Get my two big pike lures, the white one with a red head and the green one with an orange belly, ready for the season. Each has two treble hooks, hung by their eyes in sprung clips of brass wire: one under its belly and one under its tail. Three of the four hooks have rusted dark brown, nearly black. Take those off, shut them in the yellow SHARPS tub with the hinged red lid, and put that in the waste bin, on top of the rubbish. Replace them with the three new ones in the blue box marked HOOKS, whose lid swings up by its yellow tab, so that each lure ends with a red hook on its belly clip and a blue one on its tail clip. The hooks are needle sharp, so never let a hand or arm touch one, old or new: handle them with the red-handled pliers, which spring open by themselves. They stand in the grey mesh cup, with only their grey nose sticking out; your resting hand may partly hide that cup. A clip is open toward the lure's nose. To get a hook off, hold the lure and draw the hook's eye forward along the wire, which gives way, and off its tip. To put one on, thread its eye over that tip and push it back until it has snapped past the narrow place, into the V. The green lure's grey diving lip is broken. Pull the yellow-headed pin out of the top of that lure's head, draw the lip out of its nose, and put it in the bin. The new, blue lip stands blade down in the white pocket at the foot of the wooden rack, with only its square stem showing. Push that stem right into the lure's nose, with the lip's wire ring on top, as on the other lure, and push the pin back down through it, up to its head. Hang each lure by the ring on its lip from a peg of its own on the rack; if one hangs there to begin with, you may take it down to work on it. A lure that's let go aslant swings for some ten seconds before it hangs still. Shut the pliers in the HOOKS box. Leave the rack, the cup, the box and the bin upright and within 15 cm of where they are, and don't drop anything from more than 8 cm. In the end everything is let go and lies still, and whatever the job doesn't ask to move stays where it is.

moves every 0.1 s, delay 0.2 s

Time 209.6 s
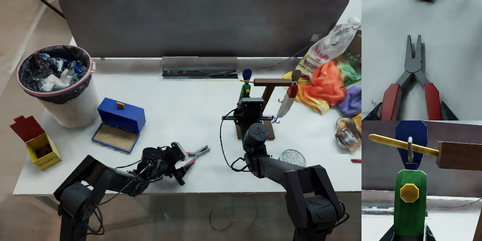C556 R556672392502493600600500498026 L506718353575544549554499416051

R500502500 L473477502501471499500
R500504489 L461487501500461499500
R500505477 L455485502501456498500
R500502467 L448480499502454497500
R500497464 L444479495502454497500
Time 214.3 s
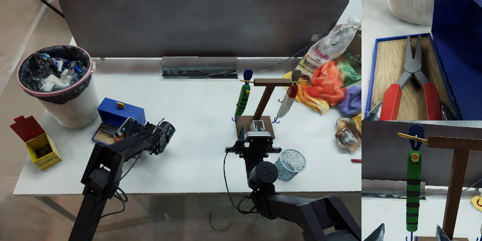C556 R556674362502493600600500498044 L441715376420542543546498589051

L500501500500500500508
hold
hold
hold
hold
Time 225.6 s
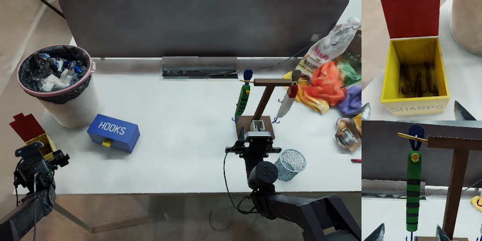C556 R556674362502493600600500498044 L375689350456552574586501550056

L474478530476516488464
L474471532482513491478
L480477533488510493493
L485489531491508494500
L493506526493505495500
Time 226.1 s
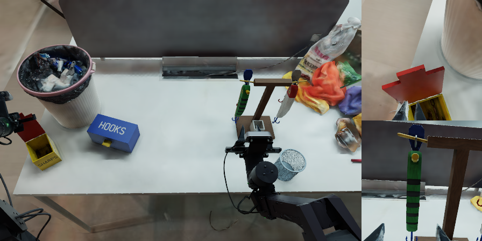C556 R556674362502493600600500498044 L359670370479575563595502530004

L497513523496503497500
L500516517498502498500
L501517512
L505509500
L510503490
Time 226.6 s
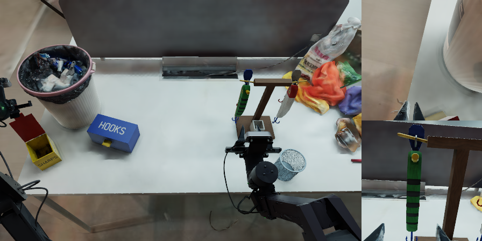C556 R556674362502493600600500498044 L356677380484580559596500526004

L515502480
L516504477498501498500
L516506476497501498500
L516506476497501498500
L516502475
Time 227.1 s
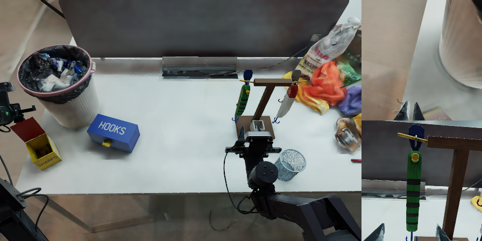C556 R556674362502493600600500498044 L360678374484579559596500526004

L516497473
L519500471
L522504471
L522511473
L521515475
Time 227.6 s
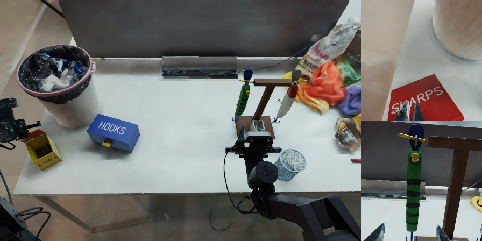C556 R556674362502493600600500498044 L368681360484580558596500527004

L519521479
L516524482
L511523488
L508520493
L506517497
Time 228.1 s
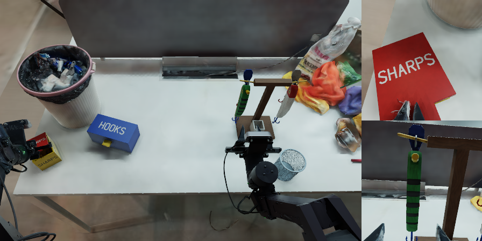C556 R556674362502493600600500498044 L375693348485580557596499527004

L505517498
L503515499
L502512500
L502508500
L504508498
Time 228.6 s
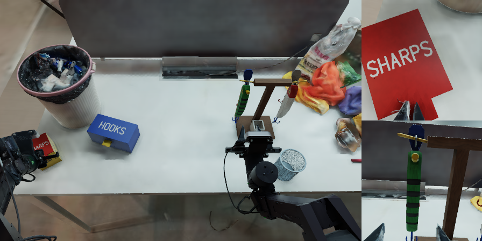C556 R556674362502493600600500498044 L376700348483578560596501526004

L504508496
L504508496497500498500
L505508496497500498500
L505508495497500498500
L505507495497501498500
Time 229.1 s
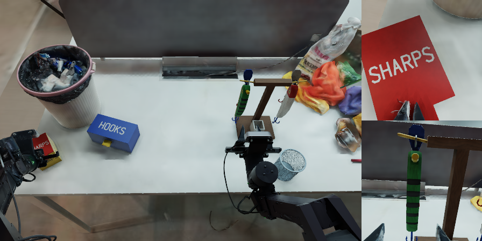C556 R556674362502493600600500498044 L375700348482577561596501527004

L504507495497501498500
L505507495497501498500
L514495480507491502500
L523483465518481506500
L513493481527474511540
L493501512535472518540
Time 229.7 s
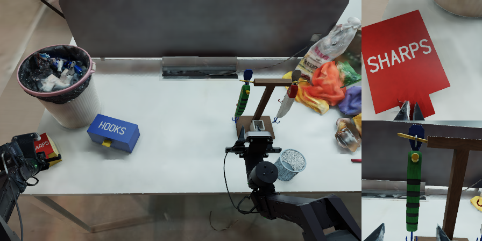C556 R556674362502493600600500498044 L382701339475573563594501535004

L485491522528481515540
L487476516519491509540
L489472512513497505540
L494481508508499503526
L495484507506499502510
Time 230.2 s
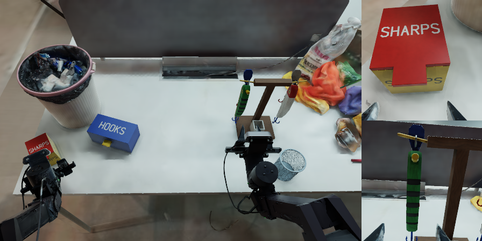C556 R556674362502493600600500498044 L381705341451551571583502556077

L496485507506499502500
L497487506505499502500
L498491504503500501500
L499495502
hold
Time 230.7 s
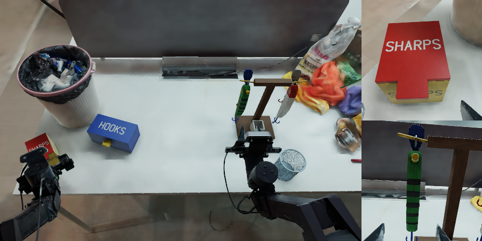C556 R556674362502493600600500498044 L380701343450547573582501557087

hold
hold
L497505505501500501500
L493509510
L489510514
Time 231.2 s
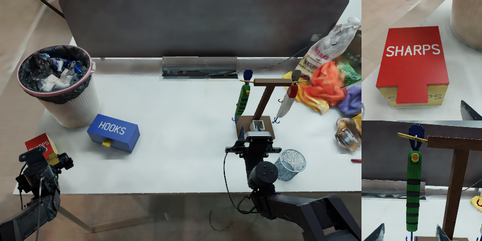C556 R556674362502493600600500498044 L380701343450546573583500556087

L488508517502500502500
L489507516
L492506513
L493504511
L496503507
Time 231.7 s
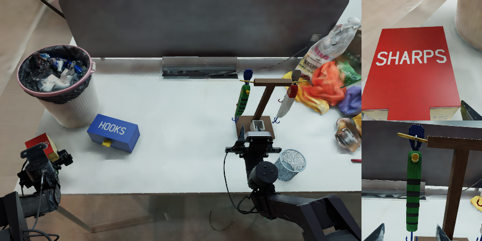C556 R556674362502493600600500498044 L375706350449545573582501557087

L496503505
L496503505
L496504506
L496504506
L496504506
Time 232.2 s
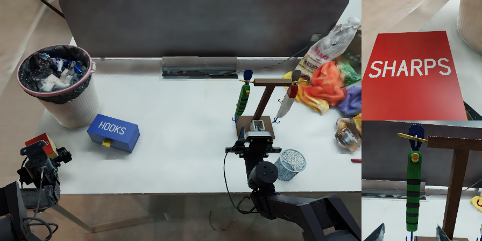C556 R556674362502493600600500498044 L373708353449545573582501557087

L497502505
L498501503
hold
L500501500500500500473
L500501501500500500473
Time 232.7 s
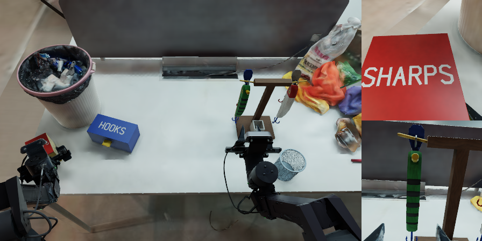C556 R556674362502493600600500498044 L372709355449545573582501557087

L500501501500500500483
L500501500500500500485
L500500500500500500485
L501501500500500500485
L500501500
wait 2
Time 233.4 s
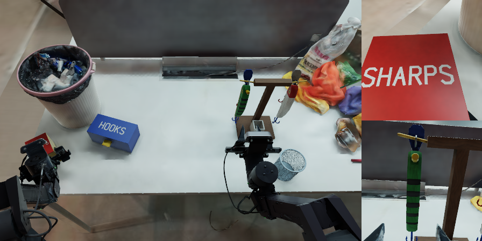C556 R556674362502493600600500498044 L372709355449544574582501557076

hold
L501485499
L501470499
L501454498501501500490
L500439500505502502490
L501429498506503503490
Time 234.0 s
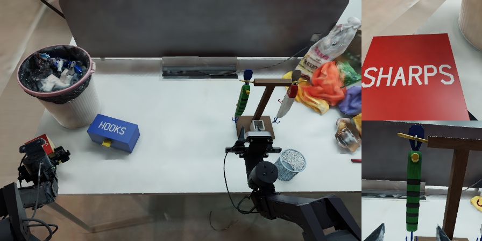C556 R556674362502493600600500498044 L373704353450549571582501557076

L502428494505503503490
L503428491504503503490
L504429491505504503490
L504428491505504503490
L504428491505504503490
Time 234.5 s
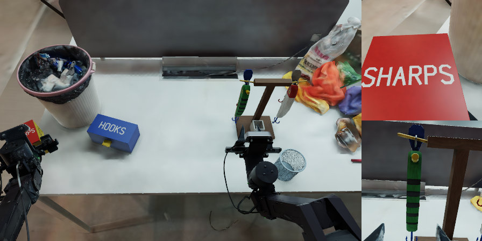C556 R556674362502493600600500498044 L375676349453545576585500553076

L505428492505504503490
L505429494505504503490
L505435504505505503490
L505441512506505503490
L505450526506506503490
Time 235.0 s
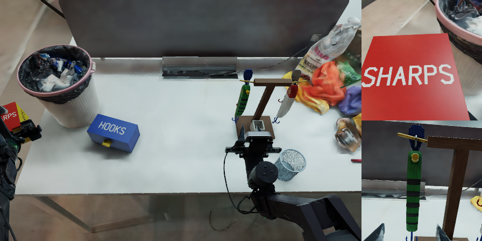C556 R556674362502493600600500498044 L376648347457542580588500548076

L504457535506506503490
L505465540506506503490
L504470539507505503490
L502472537507504503490
L501475524507503503490
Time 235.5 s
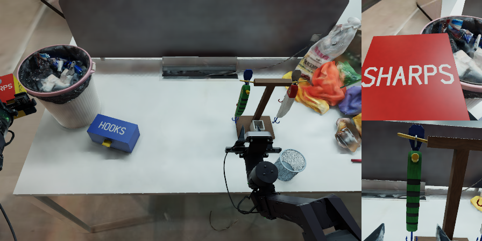C556 R556674362502493600600500498044 L378636362463540584592499540076

L503476525508503503490
L506475531508504504490
L507475539509505504490
L505477525509504504490
L507478524510504504490
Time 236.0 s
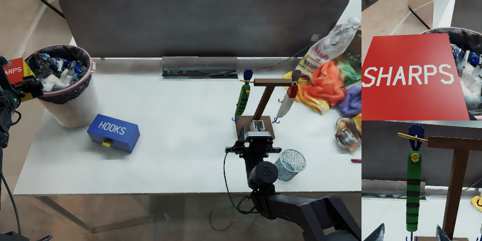C556 R556674362502493600600500498044 L380635377468539586594499535076

L511479529510504504490
L512481536511505504490
L511481524509504503490
L509482523509504503490
L509482527509504504490
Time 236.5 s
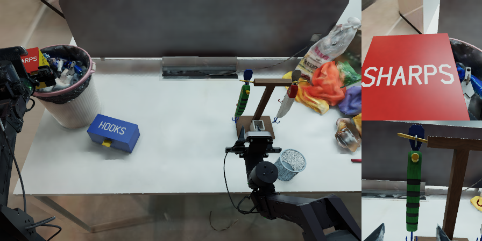C556 R556674362502493600600500498044 L386638390475537590596499528076

L508484527509504504490
L505490523505503502490
L502488518504502501490
L500487515504501501490
L500485509504501501490
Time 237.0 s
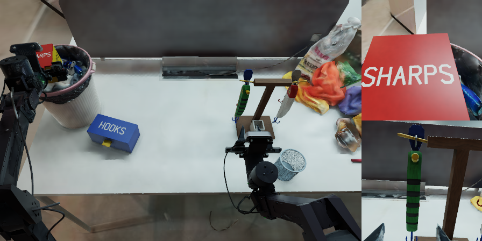C556 R556674362502493600600500498044 L389642401478536591597500523076

L499486507504500501490
L499485506504500501490
L499484506505500501490
L498484506504500501490
L498484506504500502490
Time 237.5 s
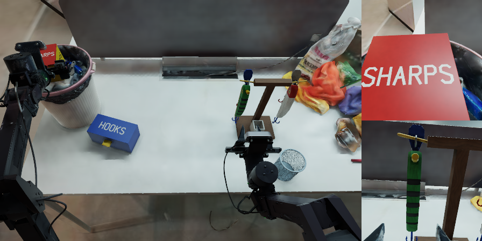C556 R556674362502493600600500498044 L389646404479540589597500523076

L498484505504500502490
L498484505504500501490
L499482504505500501490
L500481502505500502490
L500480501506500502490
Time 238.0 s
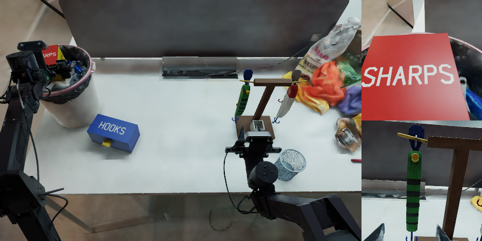C556 R556674362502493600600500498044 L388648407479542588597500523076

L499480500506500502490
L499480500506500502490
L499480501506500502490
L499482501505500501490
L500484500504500501490
L501488500503500501490
L500494499
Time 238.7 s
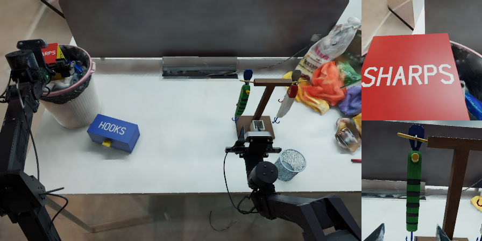C556 R556674362502493600600500498044 L388645407479540589597500523076

L500496499
L500498499
L500499500
hold
hold
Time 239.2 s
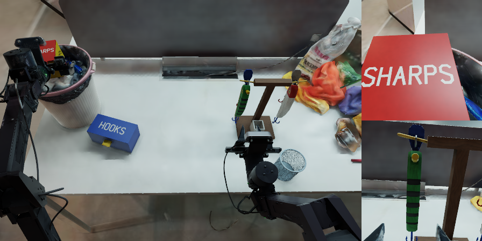C556 R556674362502493600600500498044 L388644407479538590597500523076

hold
L499503501499500499490
L499506501497500499490
L500508502496500499490
L500515502495500498490
L500521502494500498490
L500519501495500498490
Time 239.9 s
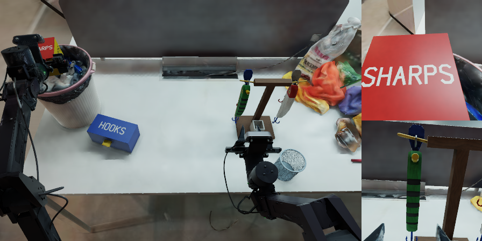C556 R556674362502493600600500498044 L388642407479538590597500523076

L500517501496500499490
L500517501497500499490
L500517501497500499490
L500515501
L500513502
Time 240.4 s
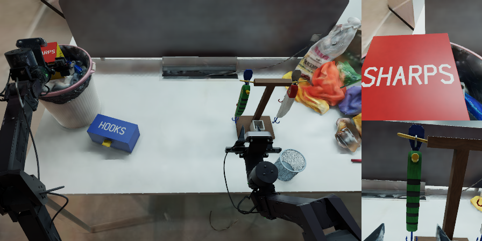C556 R556674362502493600600500498044 L388647407479542588597500523076

L500512501
L500513500
L500516499497500499490
L500517499496500499490
L500519499495500498490
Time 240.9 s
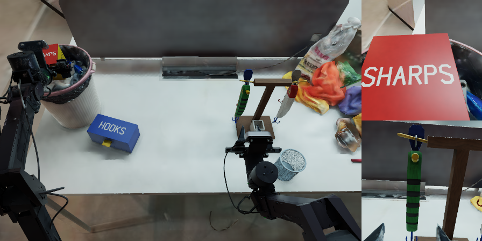C556 R556674362502493600600500498044 L388648408479540589597500523076

L501522499495500498490
L501523499495500498490
L501526499494500498490
L501528499493501498490
L501529498493501498490
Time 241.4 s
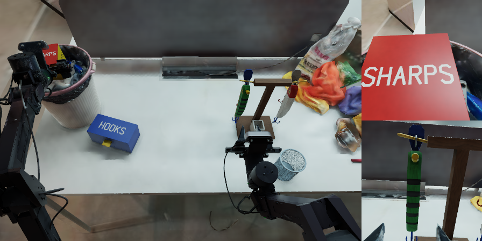C556 R556674362502493600600500498044 L388648408479539590597500523076

L500500500500500500490
hold
L500504500
L500506500
L500507500
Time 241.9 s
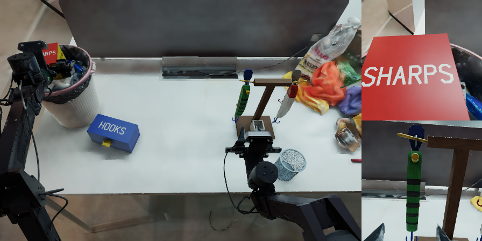C556 R556674362502493600600500498044 L388648408479537590597500523076

L500506500
L500504501
L500504501
L500504500
L500503500
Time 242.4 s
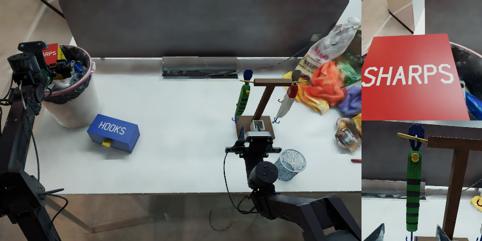C556 R556674362502493600600500498044 L388648408479538590597500523076

L500503500
L500503500500500500514
L500502500500500500512
L500503500500500500510
L501507498
L502507498
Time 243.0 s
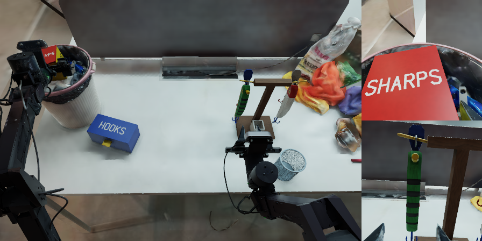C556 R556674362502493600600500498044 L387647409478536591597500524087

L501505498
L501504499
L503499491
L505495482
L507490477
